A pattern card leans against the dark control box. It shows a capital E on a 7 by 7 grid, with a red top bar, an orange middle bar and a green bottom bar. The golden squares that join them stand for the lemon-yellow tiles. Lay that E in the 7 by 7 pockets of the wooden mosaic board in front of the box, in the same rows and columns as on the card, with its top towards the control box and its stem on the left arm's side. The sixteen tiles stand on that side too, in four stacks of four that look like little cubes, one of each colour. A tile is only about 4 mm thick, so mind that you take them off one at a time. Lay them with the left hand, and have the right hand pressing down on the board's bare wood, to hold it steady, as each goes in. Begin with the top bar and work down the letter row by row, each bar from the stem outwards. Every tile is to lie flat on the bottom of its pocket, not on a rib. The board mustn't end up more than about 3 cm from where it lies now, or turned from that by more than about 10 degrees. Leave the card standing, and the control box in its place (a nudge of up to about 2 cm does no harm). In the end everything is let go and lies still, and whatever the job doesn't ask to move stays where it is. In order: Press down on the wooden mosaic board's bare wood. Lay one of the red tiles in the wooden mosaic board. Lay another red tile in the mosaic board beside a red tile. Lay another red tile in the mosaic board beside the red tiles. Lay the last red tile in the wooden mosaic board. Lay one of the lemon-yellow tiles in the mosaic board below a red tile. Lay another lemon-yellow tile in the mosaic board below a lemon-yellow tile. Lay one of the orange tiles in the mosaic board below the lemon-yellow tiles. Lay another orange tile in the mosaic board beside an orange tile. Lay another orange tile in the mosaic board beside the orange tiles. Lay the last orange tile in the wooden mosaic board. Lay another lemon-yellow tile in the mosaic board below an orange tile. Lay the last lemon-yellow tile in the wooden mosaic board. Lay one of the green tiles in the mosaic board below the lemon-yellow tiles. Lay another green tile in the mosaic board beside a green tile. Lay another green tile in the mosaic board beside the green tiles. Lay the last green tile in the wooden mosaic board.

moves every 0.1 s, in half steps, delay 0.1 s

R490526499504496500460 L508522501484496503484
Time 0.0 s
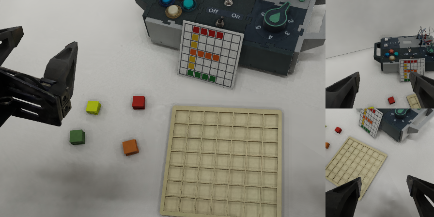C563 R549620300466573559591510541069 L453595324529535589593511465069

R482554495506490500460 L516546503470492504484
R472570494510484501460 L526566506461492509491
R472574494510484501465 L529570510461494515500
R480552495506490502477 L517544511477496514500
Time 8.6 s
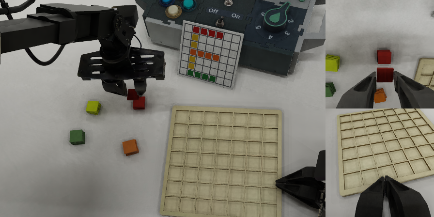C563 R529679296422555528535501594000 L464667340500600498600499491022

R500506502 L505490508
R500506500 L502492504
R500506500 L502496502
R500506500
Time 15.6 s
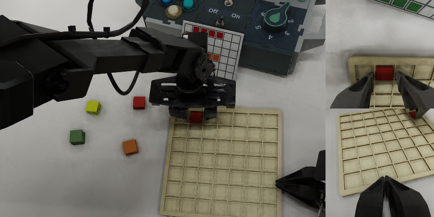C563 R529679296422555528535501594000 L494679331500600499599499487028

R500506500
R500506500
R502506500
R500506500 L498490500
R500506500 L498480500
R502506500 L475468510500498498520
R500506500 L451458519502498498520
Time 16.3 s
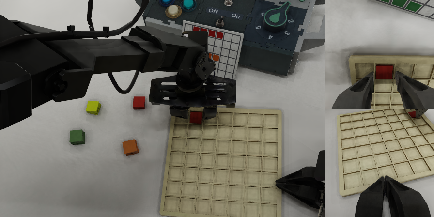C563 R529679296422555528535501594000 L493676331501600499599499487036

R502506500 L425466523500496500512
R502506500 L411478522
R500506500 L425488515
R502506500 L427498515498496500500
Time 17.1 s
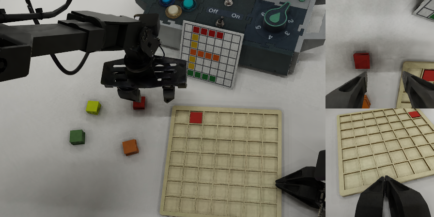C563 R529679296422555528535501594000 L471673340501600499599499490047

R502506500 L462514503
R502506500 L466516498
R502506500 L472518498498498500500
R500506500 L476516496
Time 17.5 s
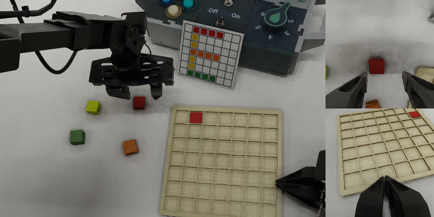C563 R529679296422555528535501594000 L466674342501600501600499491047

R500506500 L483520493
R500506500 L489522493
R502506500 L492524495
R502506500 L494524496
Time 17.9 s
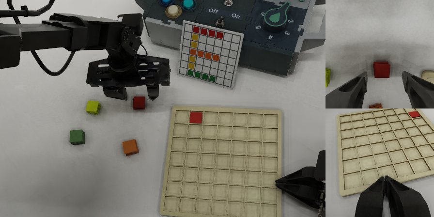C563 R529679296422555528535501594000 L465676342501600500600499491047

R502506500 L494518496
R500506500 L494510500
R500506500 L494506500
R502506500 L494506500
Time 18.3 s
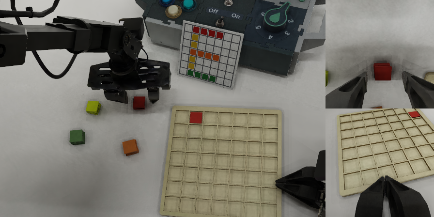C563 R529679296422555528535501594000 L465677341501600500600499491047

R502506500 L494506500
R500506500 L494506500
R500506500 L496504500
R502506500
R500506500
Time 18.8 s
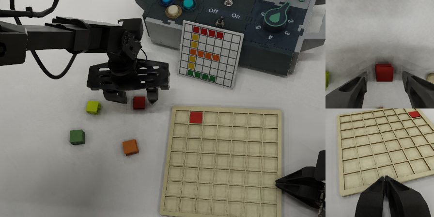C563 R529679296422555528535501594000 L465678341501600499600499491047

R502506500
R502506500 L500500498500500500467
R500506500 L500500498500500500467
R500506500 L500500498500500500479
R502506500 L500500498498500500492
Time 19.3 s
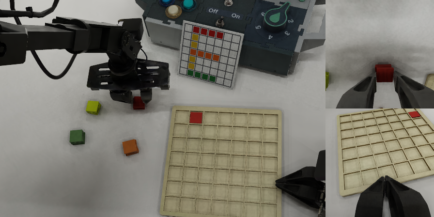C563 R529679296422555528535501594000 L465678341501600500600499491022

R502506500 L500500498498500500492
R502506500 L498500500500500500492
R502506500 L498492500
R502506500 L498482500
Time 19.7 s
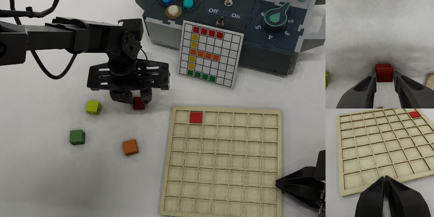C563 R529679296422555528535501594000 L465678341501600499600499492022

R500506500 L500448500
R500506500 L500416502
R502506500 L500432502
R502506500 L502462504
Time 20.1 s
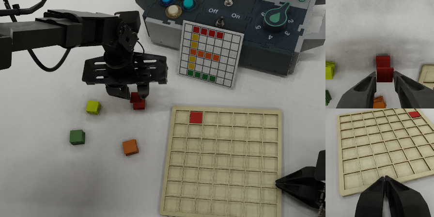C563 R529679296422555528535501594000 L464669341501600498600499492022

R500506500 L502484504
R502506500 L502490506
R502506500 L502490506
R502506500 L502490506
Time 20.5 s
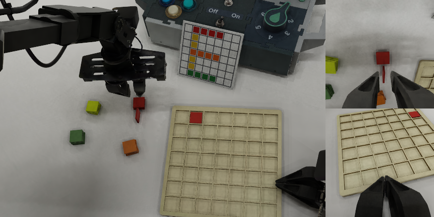C563 R529679296422555528535501594000 L464668341501600498600499492014

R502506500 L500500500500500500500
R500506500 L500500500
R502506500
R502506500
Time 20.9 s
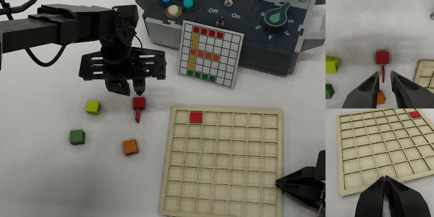C563 R529679296422555528535501594000 L464668341501600499600499492014

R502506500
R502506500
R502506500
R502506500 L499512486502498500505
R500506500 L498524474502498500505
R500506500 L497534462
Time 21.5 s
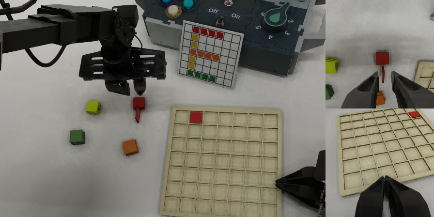C563 R529679296422555528535501594000 L464669340501600500600499492018

R502506500 L497536462
R502506500 L500532466
R502506500 L498532470
R500506500 L496532474
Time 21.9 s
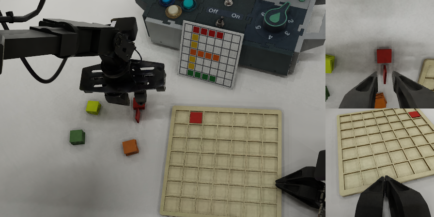C563 R529679296422555528535501594000 L464673337502600501600498493019

R500506500 L496528476
R502506500 L491522479
R502506500 L487516481
R500506500 L485514483
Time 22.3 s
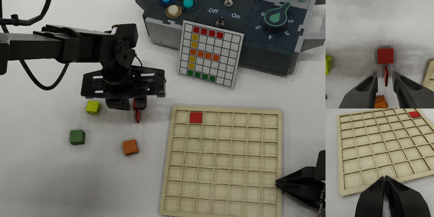C563 R529679296422555528535501594000 L463675336502600501600498493019

R500506500 L481512483
R502506500 L477512486
R500506500 L481510485
R500506500 L487510487
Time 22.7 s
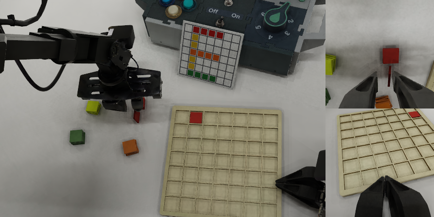C563 R529679296422555528535501594000 L461676336502600501600499493019

R502506500 L491508485
R502506500 L493508484
R500506500 L493508484
R502506500 L495508486
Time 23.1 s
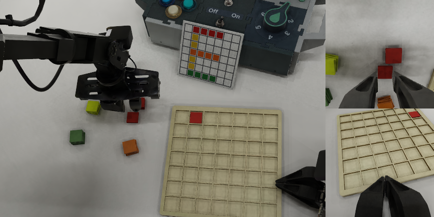C563 R529679296422555528535501594000 L460676336501600501600499493019

R502506500 L495506490
R502506500 L495504492
R500506500 L498504496
R500506500 L500502498
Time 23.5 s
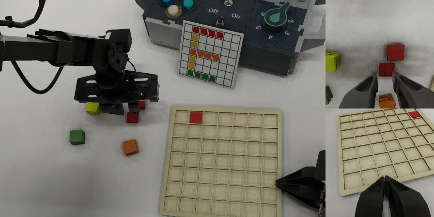C563 R529679296422555528535501594000 L460677334501600500600499492019

R500506500 L500502498
R502506500
R502506500
R502506500 L504504500500500500523
R500506500 L508506499500500500523
R502506500 L508512499500498500514
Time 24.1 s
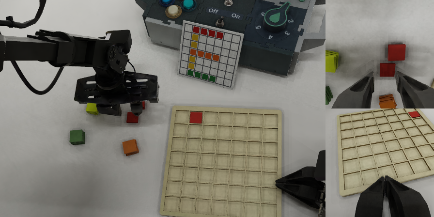C563 R529679296422555528535501594000 L460677334501600499600499492040

R502506500 L508514501
R500506500 L508510501
R500506500 L508510503
R502506500 L506512504
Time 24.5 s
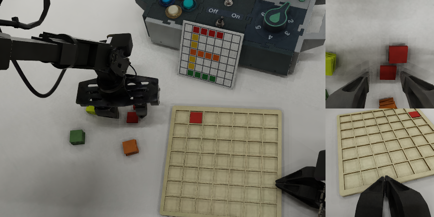C563 R529679296422555528535501594000 L460680334501600499600499493042

R502506500 L506508504
R500506500 L506502504
R500506500 L506498504
R502506500 L506498504
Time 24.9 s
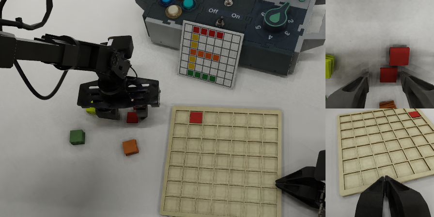C563 R529679296422555528535501594000 L460681334501600499600499493042

R500506500 L506498504
R502506500 L506498504
R502506500 L506498504
R502506500 L504498504
R500506500 L504498504
R500506500 L502498504
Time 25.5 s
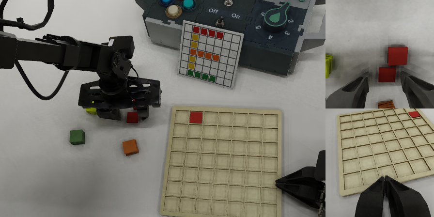C563 R529679296422555528535501594000 L460681334501600499600499493042

R502506500 L500498504
R502506500 L502498504
R500506500
R502506500
R502506500
R500506500
R502506500 L500500500500502500472
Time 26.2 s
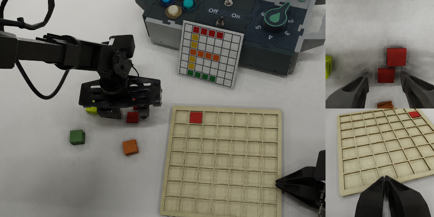C563 R529679296422555528535501594000 L461681334501600499600499493042

R502506500 L500500500500502500472
R500506500 L498500500500500500483
R502506500 L500500500500500500492
R502506500 L500500500500500500492
